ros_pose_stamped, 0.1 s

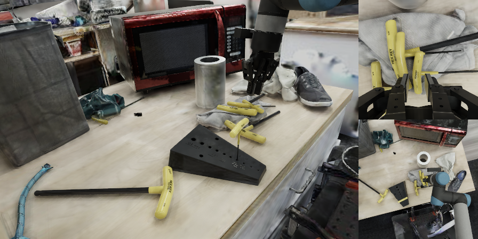R 525 -31 92, 7 19 -98, -19 -96 -20, 23. Camera 194 575 369, 65 -59 -48, -70 -71 -8
pose: {position: {x: 0.5249, y: -0.0313, z: 0.0919}, orientation: {x: -0.990, y: 0.100, z: -0.024, w: 0.100}}
gripper: {position: 0.0227}

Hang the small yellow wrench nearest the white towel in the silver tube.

pose: {position: {x: 0.5328, y: -0.0380, z: 0.0881}, orientation: {x: -0.986, y: 0.110, z: -0.012, w: 0.123}}
gripper: {position: 0.0235}
